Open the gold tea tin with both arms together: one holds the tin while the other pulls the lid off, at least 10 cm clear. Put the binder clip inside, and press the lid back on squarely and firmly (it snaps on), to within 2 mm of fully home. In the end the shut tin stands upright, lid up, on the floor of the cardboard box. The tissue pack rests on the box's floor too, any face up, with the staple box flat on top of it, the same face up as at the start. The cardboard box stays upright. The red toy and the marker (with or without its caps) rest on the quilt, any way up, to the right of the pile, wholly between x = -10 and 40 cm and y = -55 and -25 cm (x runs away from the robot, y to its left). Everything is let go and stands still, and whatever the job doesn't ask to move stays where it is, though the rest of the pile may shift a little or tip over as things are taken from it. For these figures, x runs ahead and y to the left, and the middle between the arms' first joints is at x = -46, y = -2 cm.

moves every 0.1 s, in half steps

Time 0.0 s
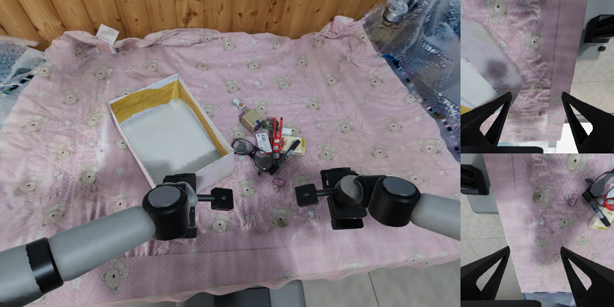C564 R567677304500600499492501600089e626590255 L481675297502600500506500400089e427589241

R493504517505488496460
R486508535507478493460 L504498499
R473512559512462489460 L504498499
R465514577517450485472 L504500499
R460516585517446483488e458508555
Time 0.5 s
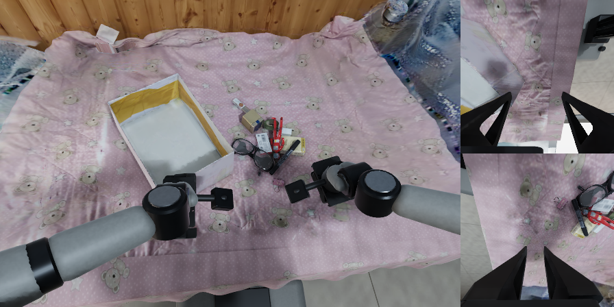C564 R564681317508599510465493593028e621592262 L481675297502600500506500400089e427589241

R459516584517446483500e457508553
R458512589520444483500
R459514586519444482500
R461518583519446482500
R458518582519446482500
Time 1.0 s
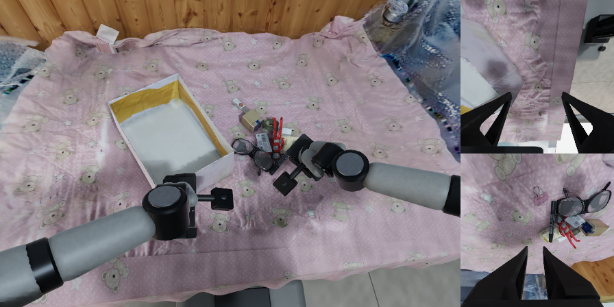C564 R557686339515594531424490565026e611596273 L481675297502600500506500400089e427589241

R457516583519446482500
R455516584517444483500
R455514584518446484500
R458514582518448484500
R461510565515458487500
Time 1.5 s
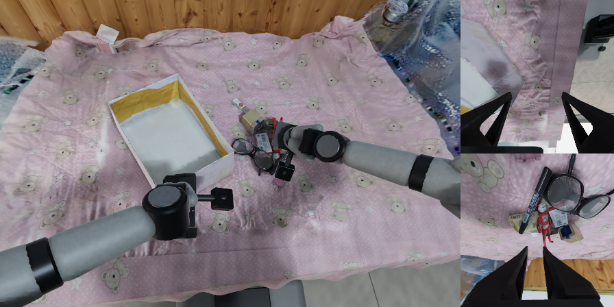C564 R550691360510585551403498523026e601600281 L481675297502600500506500400089e427589241

R465510547510466490500
R476504525505482496500
R486500508503494500500
R490498500
R492498499
R492500499
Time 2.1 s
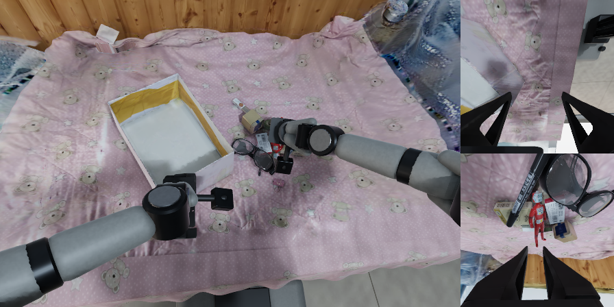C564 R547691365507583555401500512026e597601283 L481675297502600500506500400089e427589241

R492500499
R494500499
hold
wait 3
R501510509499498506500
R505518521498496514500
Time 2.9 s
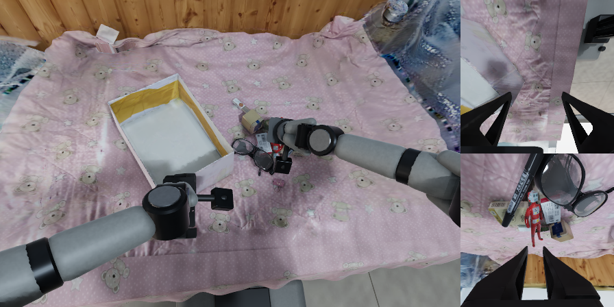C564 R545691366502583556401496510026e596602284 L481675297502600500506500400089e427589241

R515532534498496518500
R518544542498496518500
R509550533497498510500
R494546522
R483534515
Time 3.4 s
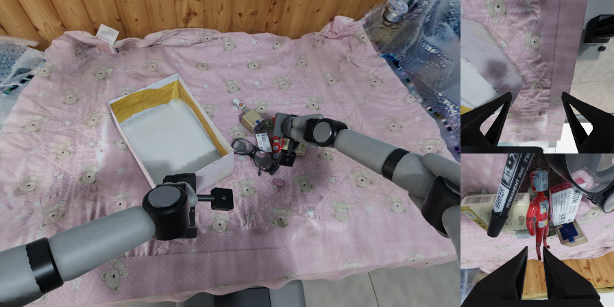C564 R548701375494583555401487508026e591610286 L481675297502600500506500400089e427589241

R487528512
R499516508
R504508502
R500502500500500500474
R501500502500500500474
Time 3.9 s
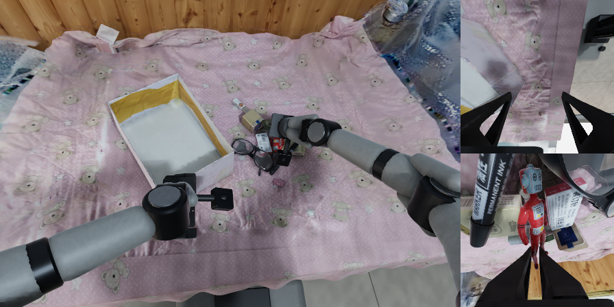C564 R546703376493583555401487507011e588612287 L481675297502600500506500400089e427589241

R503500500500500500487
R503500500500500500492
R503500500500500500492
R503500500500502500492
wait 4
R500482500
R500462500
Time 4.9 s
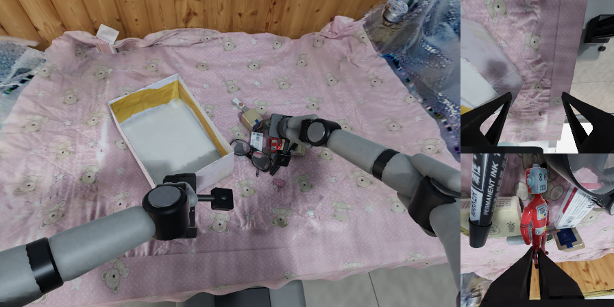C564 R545702375492584554401486507008e589611286 L481675297502600500506500400089e427589241

R501428502
R509398509
R547414508500518507492
R585444505499538516492
R620490499497552520492
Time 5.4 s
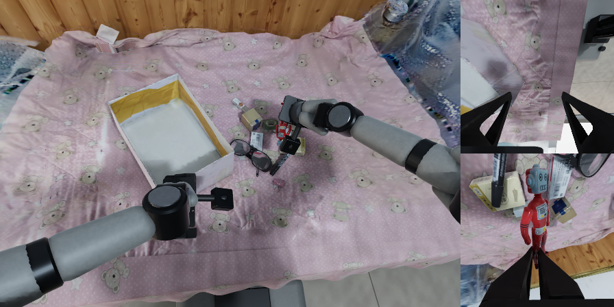C564 R553685376493583555406477523008e599602283 L481675297502600500506500400089e427589241

R630516495495554521492
R621528489492554523492
R615528488493554525492
R615522491495554524492
R616524490493554525492
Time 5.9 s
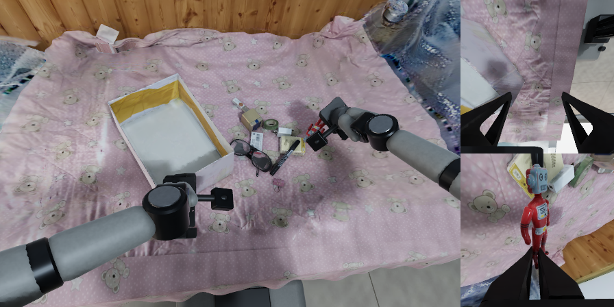C564 R583690375501585552434461565008e610604276 L481675297502600500506500400089e427589241

R615524491493554525492
R614524494496554525492
R609540490496550522492
R599556490494544519492
R555574490495526511492
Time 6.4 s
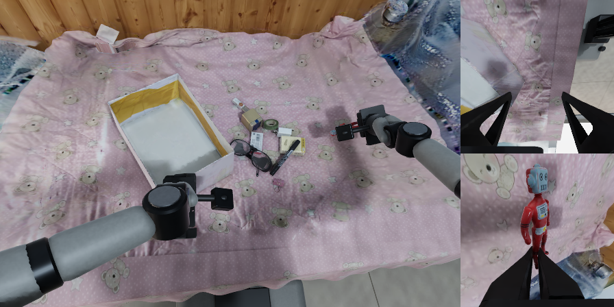C564 R611698374507588548476455586008e613610273 L481675297502600500506500400089e427589241

R517578493498508504492
R476566498
R476550498
R494520502502500499518
R497504502502500499518
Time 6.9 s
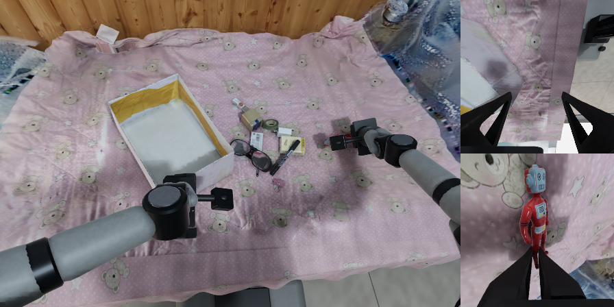C564 R609711372505589546477456587017e609618275 L481675297502600500506500400089e427589241

R500498503502500499515
R502496503
R501496504
R501496504
hold
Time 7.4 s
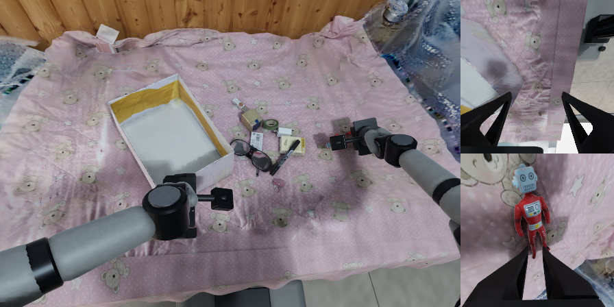C564 R609711372505588547477456587025e609617275 L481675297502600500506500400089e427589241

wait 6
R500482500
R502464499
R485438496497496500500
R477424489495494496500
R437446474490484493506
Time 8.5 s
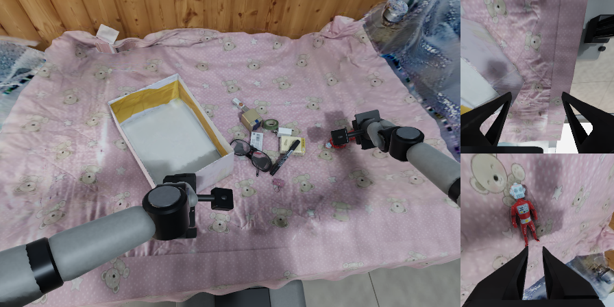C564 R605699371506589546473457586026e613610273 L481675297502600500506500400089e427589241

R406472462483478487506
R386492452479474485500
R373496451479470485500
R375490457481472484500
R377486460482472486500
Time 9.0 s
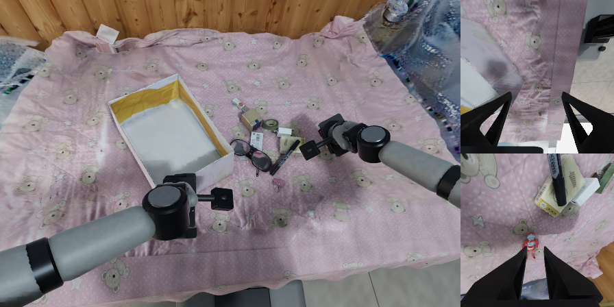C564 R578697360510594532449478583029e610604276 L481675297502600500506500400089e427589241

R375490457482472486500
R374492453481472484500
R385494457482474486500
R397492463485476489500
R425494471489482491500
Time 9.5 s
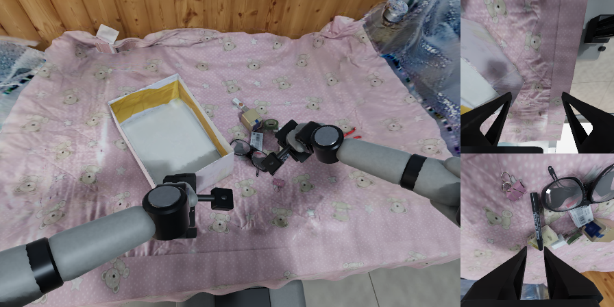C564 R552695350516596521431496573029e600604282 L481675297502600500506500400089e427589241

R445498475491486494500
R471500484495492496500
R489500491
R499500496
R499502496
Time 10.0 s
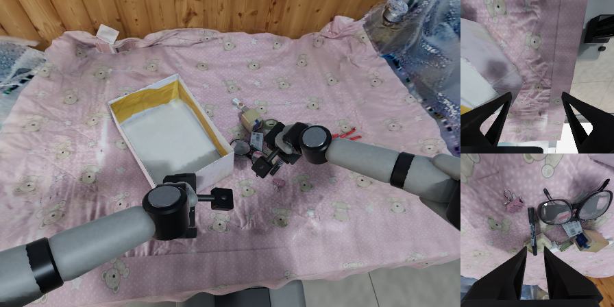C564 R547695348517597519428499569029e597604283 L481675297502600500506500400089e427589241

R499500496
R499500496
hold
hold
R503514500497498502500
R508528501495494504500
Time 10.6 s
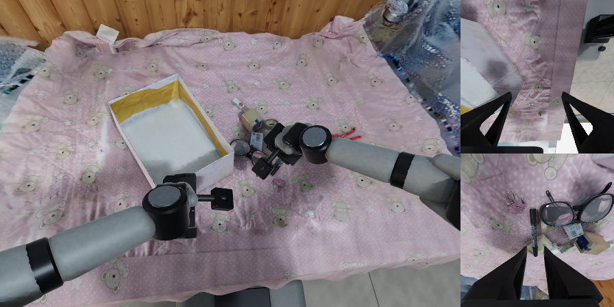C564 R547696348517597518426500568029e597604283 L481675297502600500506500400089e427589241

R516552505494492505500
R517568507495492506500
R511568505496496505500
R501560502
R495544504
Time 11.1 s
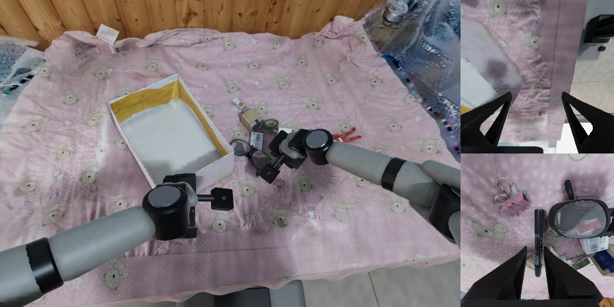C564 R551709350515598516424501565029e595611284 L481675297502600500506500400089e427589241

R494536502
R496522501
R494510499
R493504500500498503475
R496502501500500503475
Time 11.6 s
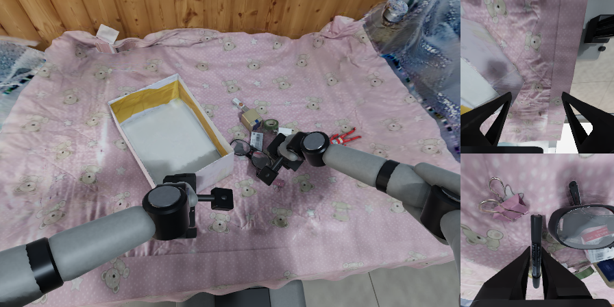C564 R551713350514598515423501564015e593614284 L481675297502600500506500400089e427589241

R497502502501500502488
R497504500501500502493
R499502498498500501493
R499502498498500501493
hold
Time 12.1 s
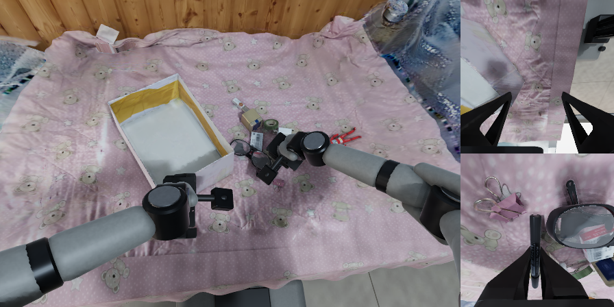C564 R551713350513598516423500564013e594613284 L481675297502600500506500400089e427589241

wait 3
R502484499
R502466499
R503434500500502500490
R519406509
R570430511500516503490
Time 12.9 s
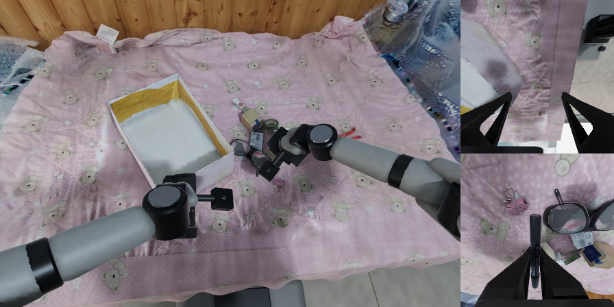C564 R550701349511598514424499565013e598608283 L481675297502600500506500400089e427589241

R615468508496530508490
R647500502493536507490
R642510496491534509490
R631512494490532510490
R629508498491534511490
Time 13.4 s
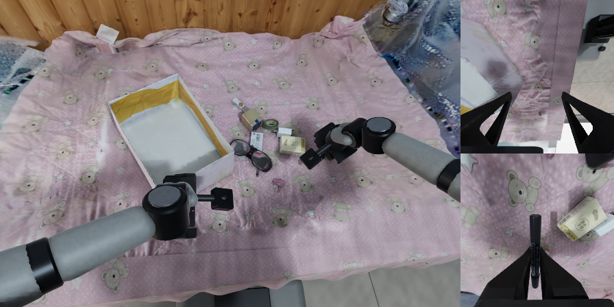C564 R582701349505600504445499583013e610604276 L481675297502600500506500400089e427589241

R625512499493532510490
R618518496494530509490
R570540494496518505490
R526558496497506502490
R496556498
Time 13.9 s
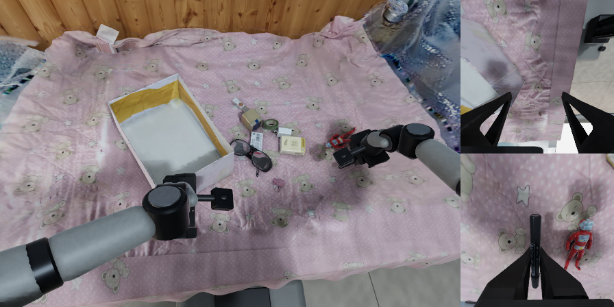C564 R604709348501600499461501592013e612608274 L481675297502600500506500400089e427589241

R481542501
R491516504503500500518
R501502504503500500518
R502496506502500499514
R502496503
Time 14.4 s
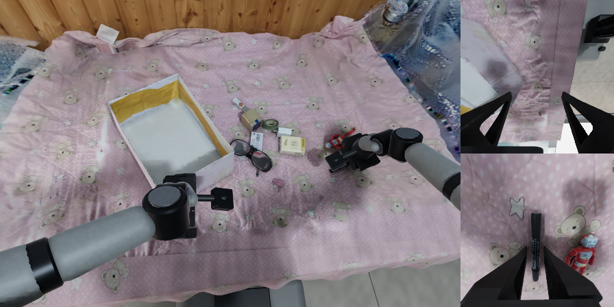C564 R600714348500600499460501591029e610612275 L481675297502600500506500400089e427589241

R502496503
R502496503
R501496504
R502496503
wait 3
R500480500
R500462500
R483434507504492499500
R469418512506486498500
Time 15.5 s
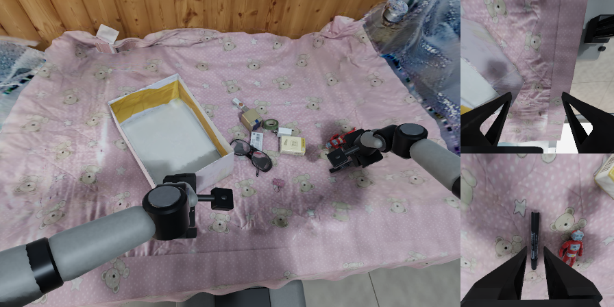C564 R598706349501600501456499590029e612607274 L481675297502600500506500400089e427589241

R422440519510468493523
R388468526513454491523
R364486527514446492513
R352490523514444492500
R358486526516446491500
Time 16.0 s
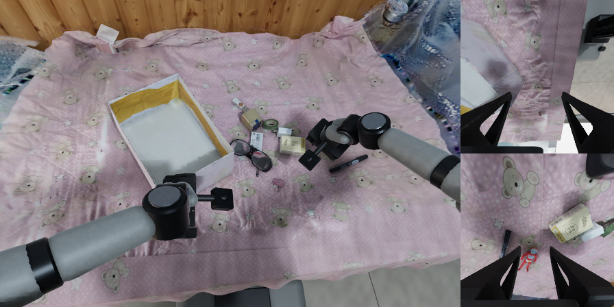C564 R572699355508599514425497566051e606605279 L481675297502600500506500400089e427589241

R359480530517446493500
R358482526514446492500
R360486525514446492500
R374488524514452492500
R385488519513456493500
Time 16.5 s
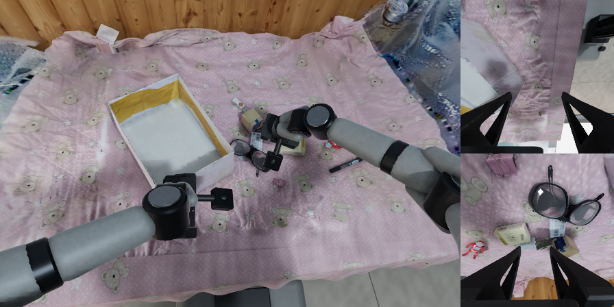C564 R540696361506595530403498526051e591607287 L481675297502600500506500400089e427589241

R412492512508466494500
R435492510505476496500
R466496505502488499500
R488496501
R498496501
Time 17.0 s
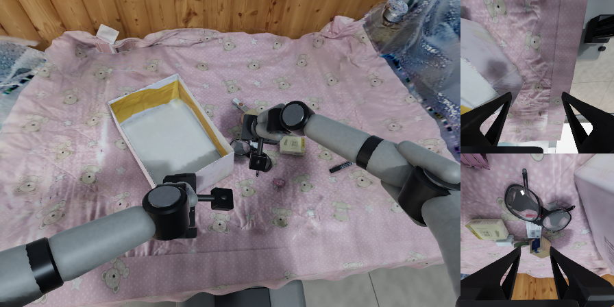C564 R528695362504594533401500511051e582608289 L481675297502600500506500400089e427589241

hold
hold
hold
hold
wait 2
R503514508
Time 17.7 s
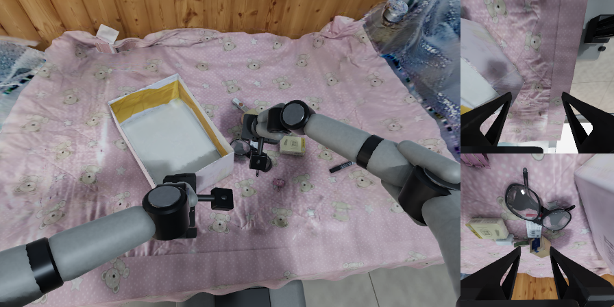C564 R529695363503594533401500511051e581608289 L481675297502600500506500400089e427589241

R505526514503502500500
R506548523
R497568520501500502500
R495570514
R490562507
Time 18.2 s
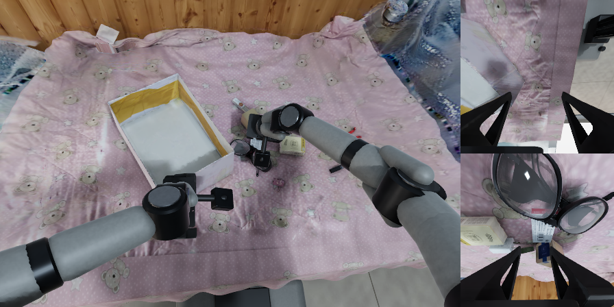C564 R533706370505593536401500513051e573614290 L481675297502600500506500400089e427589241

R484548505
R483538500
R482522496
R488520487
R491518484497498500474
